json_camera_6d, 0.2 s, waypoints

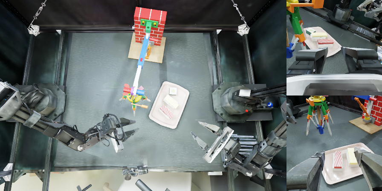R 212 131 678, -75 -60 28, 65 -74 17, 43. L -35 126 715, 90 -22 37, 39 79 -47, 25. Camera 877, 1 -23 -97
{"right": {"position": [0.212, 0.131, 0.678], "rotation": [-0.104, -0.306, -0.946, 0.650, -0.741, 0.168], "gripper": 0.043}, "left": {"position": [-0.035, 0.126, 0.715], "rotation": [0.192, -0.566, -0.801, 0.390, 0.793, -0.467], "gripper": 0.025}}

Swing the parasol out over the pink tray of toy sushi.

{"right": {"position": [0.212, 0.131, 0.678], "rotation": [-0.104, -0.307, -0.946, 0.651, -0.741, 0.168], "gripper": 0.044}, "left": {"position": [-0.052, 0.117, 0.743], "rotation": [0.167, -0.523, -0.836, 0.479, 0.784, -0.395], "gripper": 0.026}}
